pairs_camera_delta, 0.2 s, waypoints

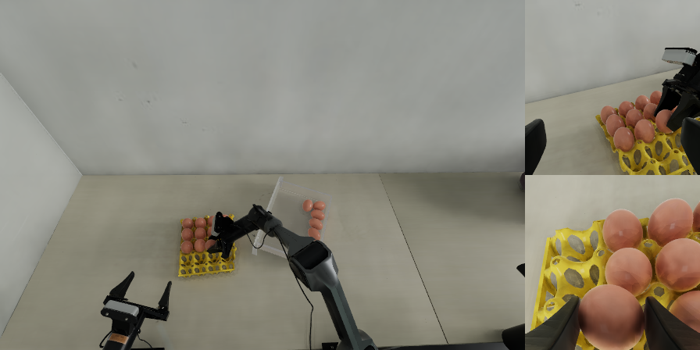R -182 249 941, -78 50 37, -6 -65 76, 44. L -309 294 720, 17 -68 71, 97 25 1, 99. Camera 968, 3 -63 -78

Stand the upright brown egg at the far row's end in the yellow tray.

R: position x=+0 y=+0 z=+12 rotation rx=+1.3 ry=+0.7 rz=+0.8 grip=-3 | L: position x=+0 y=+0 z=+0 rotation rx=+0.0 ry=+0.2 rz=-0.1 grip=+1
